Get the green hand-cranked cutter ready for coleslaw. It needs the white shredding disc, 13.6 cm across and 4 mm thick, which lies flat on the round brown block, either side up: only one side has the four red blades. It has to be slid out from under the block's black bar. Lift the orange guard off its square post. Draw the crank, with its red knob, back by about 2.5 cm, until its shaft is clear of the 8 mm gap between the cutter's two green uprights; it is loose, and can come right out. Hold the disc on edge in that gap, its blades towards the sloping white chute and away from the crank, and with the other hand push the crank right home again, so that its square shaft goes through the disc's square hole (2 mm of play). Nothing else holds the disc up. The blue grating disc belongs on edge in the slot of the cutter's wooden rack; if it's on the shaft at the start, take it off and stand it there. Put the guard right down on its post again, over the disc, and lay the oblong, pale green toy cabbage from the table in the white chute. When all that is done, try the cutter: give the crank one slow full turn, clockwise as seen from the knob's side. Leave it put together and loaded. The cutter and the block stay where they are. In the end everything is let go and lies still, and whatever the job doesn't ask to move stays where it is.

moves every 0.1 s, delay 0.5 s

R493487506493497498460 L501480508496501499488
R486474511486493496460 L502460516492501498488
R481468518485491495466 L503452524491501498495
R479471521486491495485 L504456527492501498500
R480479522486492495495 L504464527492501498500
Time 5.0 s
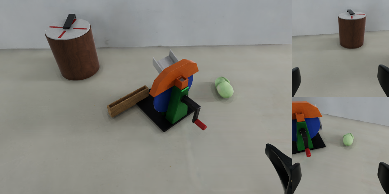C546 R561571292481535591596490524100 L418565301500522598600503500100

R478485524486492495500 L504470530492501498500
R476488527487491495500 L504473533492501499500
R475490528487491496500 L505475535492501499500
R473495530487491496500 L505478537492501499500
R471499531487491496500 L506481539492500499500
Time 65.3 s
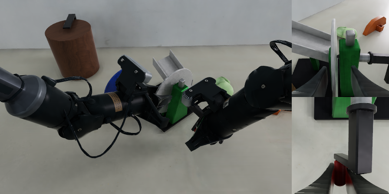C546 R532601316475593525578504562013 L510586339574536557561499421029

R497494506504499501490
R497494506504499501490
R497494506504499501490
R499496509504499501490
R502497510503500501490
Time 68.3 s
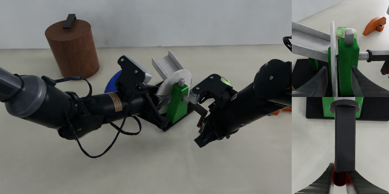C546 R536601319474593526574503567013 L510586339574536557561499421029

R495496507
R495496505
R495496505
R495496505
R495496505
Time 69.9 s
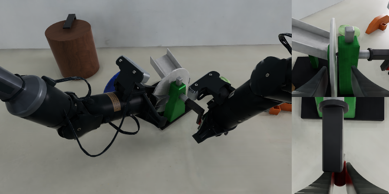C546 R536601322474593527576502565013 L508588340573537558562499422029

R495496505 L503496501
R495496505 L503496501
R495496504 L502497501
R495496504
R495496504
R496496504
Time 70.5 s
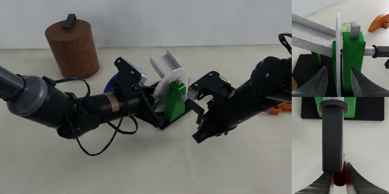C546 R536601322474593527576502565013 L507589341572538558563499422029

R496496504
R495496504 L500500500500500500471
R495496504 L500500500500500500471
R496496504 L500500500500500500486
R496496504
R496496504
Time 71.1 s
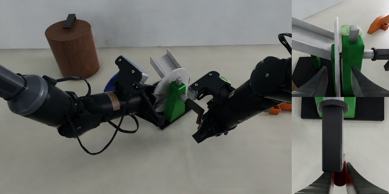C546 R535601322474593527576502565013 L508588341573537558562500422029

R496496504
R496496504
R496496504
R496496504
R496496504
R500496500
R503496496
R506497492
R509497489
R507498489
R505500489
R503502489 L495496495
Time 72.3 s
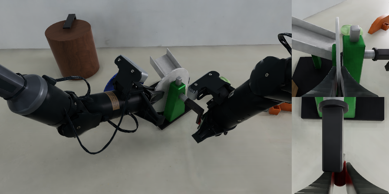C546 R535601322474593527576502565013 L508588341573536558562500422004

R503502489497498500490 L491492492
R502503489497498500490 L489490490
R502503488497498500490 L492492492
R501504489497499500490 L493493493
R501504490497499500490 L493493494
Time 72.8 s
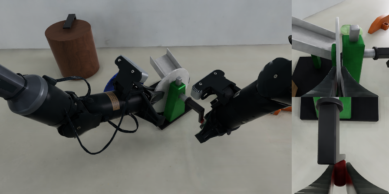C546 R537600322474591531576500565013 L508588341573537558562500422004

R501505491497499500490 L492492494
R500505492497499499490 L492492494
R500504494497499499490 L492493494
R501504494 L492493494
R501504495 L493495496
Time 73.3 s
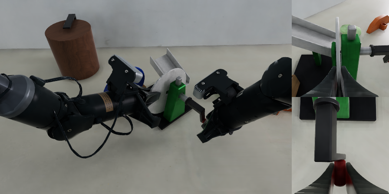C546 R537599321473591532577500564013 L505586338573537558563499422004

R501504497 L495497497
R501503497 L496498498
R501503498 L497499499
R500503498 L497499499
R500502499 L497499499
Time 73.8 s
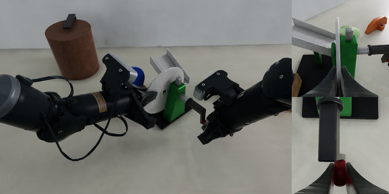C546 R537599320473591531576501565013 L503583336573536558562500422004

R500502499 L497499499
R500502499
R500502500
hold
hold
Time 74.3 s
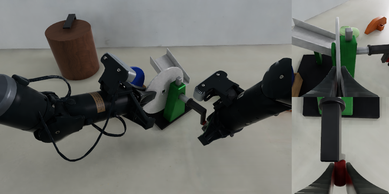C546 R537599320473592530576501565013 L502583336573536558562500422004

hold
R497501497 L505502505
R495501495 L508504508
R494501494 L511505510
R495501495 L511505510
R498502496 L508504507
R499501497 L507503506
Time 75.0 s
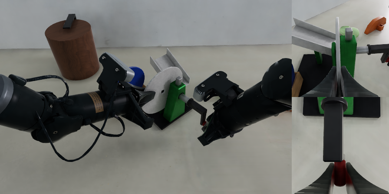C546 R537599320473592530576501565013 L502582336573536558562500422004

R500501497 L508503507
R500501497 L509503508
R500501497 L509503508
R500501497 L508503507
R500501498 L506502505
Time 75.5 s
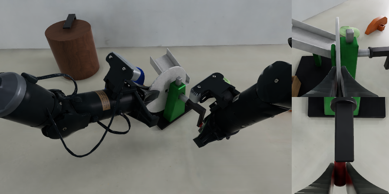C546 R535599318473592529577502564013 L505584338573537557562500421004

R501501498 L504502504
R501501498 L503501504
R501501498 L503501503
L503501503
L503501503
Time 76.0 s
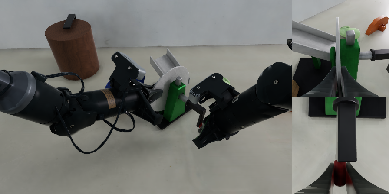C546 R535600318473592530576501565013 L507585340573537557562500421004

L502500503
L501500502
hold
hold
hold
hold
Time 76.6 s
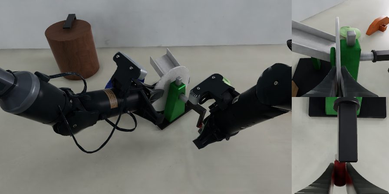C546 R535600318473592530576501565013 L508585340573537557562500421004

R498500502
R497500504
R496500506
R494499508
R493499510
R492499511
R492499511
R493498510
R494497510
R494497510
